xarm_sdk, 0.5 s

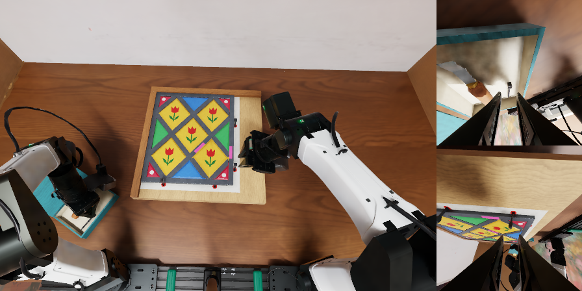R 293 -73 147, 5 51 -86, -100 0 -6, 22. L 168 365 40, -37 1 -93, -54 -81 20, 23. Camera 48 -1 751, 43 -1 -90, 1 -100 2
right.set_servo_cartesian([293.2, -72.8, 146.8, -175.9, 30.4, -87.7])
right.set_gripper_position(209)
left.set_servo_cartesian([168.0, 364.9, 40.0, 167.6, 17.9, -37.6])
left.set_gripper_position(210)

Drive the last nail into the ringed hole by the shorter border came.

right.set_servo_cartesian([292.2, -71.1, 148.9, -175.9, 31.3, -87.9])
right.set_gripper_position(214)
left.set_servo_cartesian([164.8, 363.4, 35.3, 166.7, 19.5, -38.7])
left.set_gripper_position(212)
